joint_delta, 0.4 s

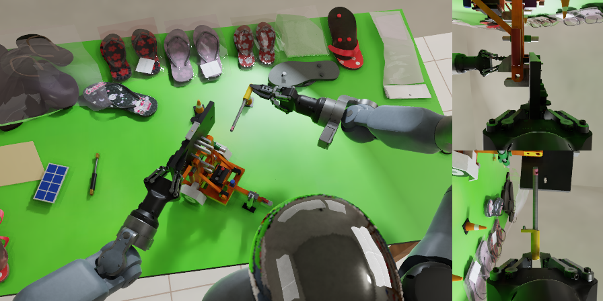R joints -155 -45 76 77 -15 13 50, 620 -93 194, 56 83 -4, -4 8 100, 14. L joints 28 -18 53 -116 136 41 20, 449 115 234, 78 -61 13, 62 79 1, 12. Camera -38 104 1206, 43 -8 -90, -18 -98 0

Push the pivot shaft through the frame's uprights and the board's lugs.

R490468482524568454517486 L500500500500500500500488
